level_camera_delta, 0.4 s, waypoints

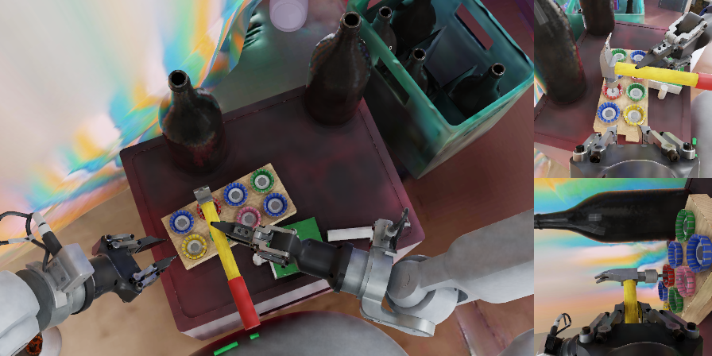R -69 933 191, -95 2 31, 2 100 -3, 18. L -146 965 163, 52 77 38, 58 0 -81, 27. Camera 1389, 0 96 27, 100 0 0

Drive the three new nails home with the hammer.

R502518501500500500482 L500500500500500500501
